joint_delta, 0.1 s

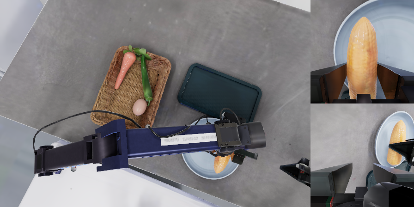R joints -30 95 69 -79 -27 -36, 237 -347 116, -1 52 -86, -2 86 52, 34. L joints -62 140 124 -58 7 -63, 230 -185 49, -1 -29 -96, 0 96 -29, 42. Camera 127 0 776, 22 10 -97, 37 -93 -1

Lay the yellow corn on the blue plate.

R500500500500500500499 L499500479529496494494
